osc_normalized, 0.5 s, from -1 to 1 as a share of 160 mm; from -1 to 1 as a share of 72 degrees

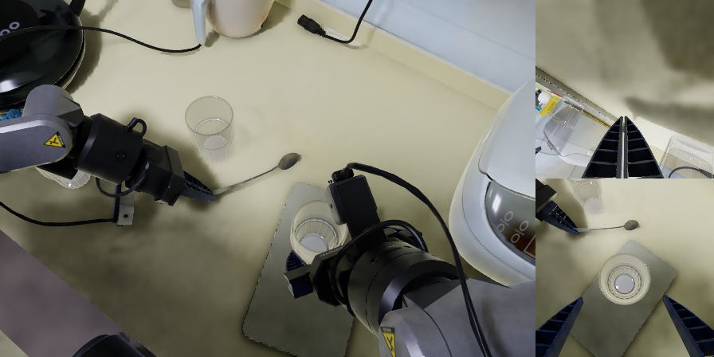R 352 -167 158, 33 47 -82, 82 -58 0, 101. L 356 64 28, 35 -64 -68, 48 75 -46, 2. Camera 155 -199 717, 37 26 -89, 57 -82 0

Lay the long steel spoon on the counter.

[0.018, 0.018, -0.034, 0.000, 0.000, 0.000, -0.99, -0.004, 0.004, -0.005, 0.005, 0.006, 0.001, 0.45]
